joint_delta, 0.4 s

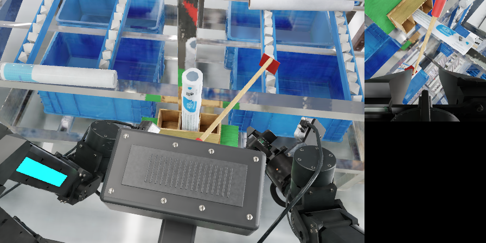R joints 19 76 15 29 -9 50, 303 -122 87, 74 42 -52, 11 69 71, 48. L joints -22 98 15 37 39 -32, 223 38 15, 26 -80 -54, 25 60 -76, 20. Camera 6 -24 767, 41 8 -91, 19 -98 0

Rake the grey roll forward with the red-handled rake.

R540663565586490586499 L414574550634357352480
